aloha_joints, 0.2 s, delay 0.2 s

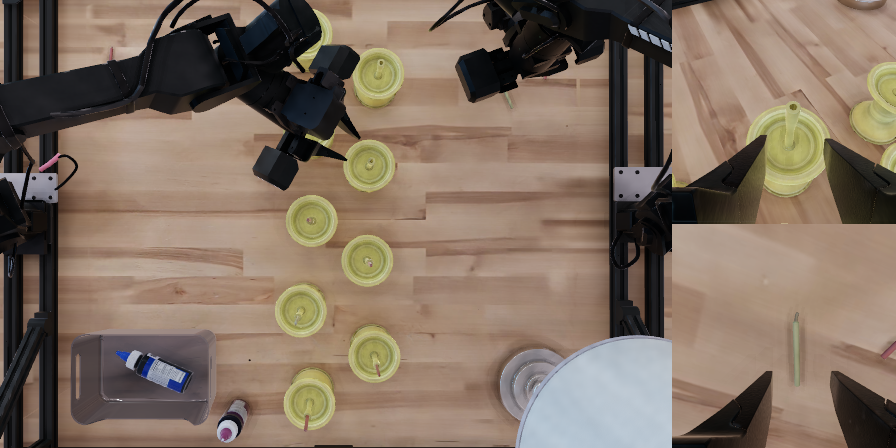R joints -47 103 69 -62 -1 23, 209 -263 55, -9 -4 -100, 34 -94 1, 30. L joints 25 111 79 -20 41 39, 99 -15 139, -40 -69 -60, -87 49 2, 29. Camera -7 -5 852, 0 0 -100, 0 -100 0
[0.444, 1.936, 1.380, -0.353, 0.715, 0.683, 0.36, -0.818, 1.792, 1.198, -1.074, -0.021, 0.400, 0.37]

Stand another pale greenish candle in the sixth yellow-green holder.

[0.412, 1.969, 1.388, -0.306, 0.692, 0.648, 0.32, -0.811, 1.819, 1.156, -1.010, -0.016, 0.385, 0.26]
